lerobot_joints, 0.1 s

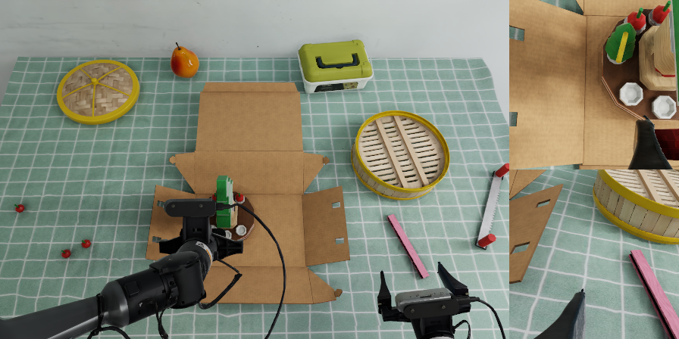R joints -1 1 1 -1 25 -13, 171 -301 112, 92 -1 -39, 8 -97 21, 100. L joints -60 81 -51 40 49 -83, 246 83 129, 56 -6 -83, -2 -100 5, 29. Camera 0 -3 851, 47 0 -88, 0 -100 0
{"right_j1.pos": -0.7, "right_j2.pos": 0.8, "right_j3.pos": 1.5, "right_j4.pos": -0.8, "right_j5.pos": 24.6, "right_j6.pos": -12.7, "right_grip.pos": 100, "left_j1.pos": -60.4, "left_j2.pos": 81.2, "left_j3.pos": -50.6, "left_j4.pos": 40.1, "left_j5.pos": 48.6, "left_j6.pos": -83.0, "left_grip.pos": 29}

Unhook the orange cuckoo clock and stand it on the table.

{"right_j1.pos": -0.7, "right_j2.pos": 0.8, "right_j3.pos": 1.5, "right_j4.pos": -0.8, "right_j5.pos": 24.6, "right_j6.pos": -12.7, "right_grip.pos": 100, "left_j1.pos": -52.5, "left_j2.pos": 79.8, "left_j3.pos": -52.4, "left_j4.pos": 36.3, "left_j5.pos": 48.3, "left_j6.pos": -74.4, "left_grip.pos": 24}
